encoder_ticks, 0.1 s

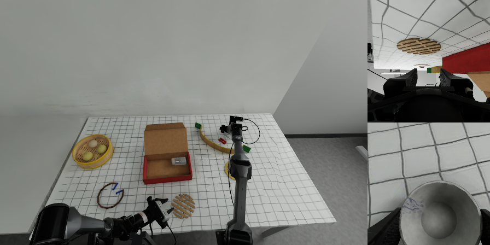R joints -13 153 -143 1 46 1, 643 -432 33, 60 -12 -79, -20 -98 0, 70. L joints -78 87 -19 -32 -36 17, 146 -14 81, 48 -72 -50, 83 55 1, 43. Camera -94 -61 910, 68 -4 -73, -4 -100 2
1895,3786,426,2059,2572,2061,70,1157,3037,1829,1689,1636,2241,43

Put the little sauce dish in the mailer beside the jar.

1897,3774,442,2058,2570,2061,45,1157,3037,1829,1689,1636,2241,44
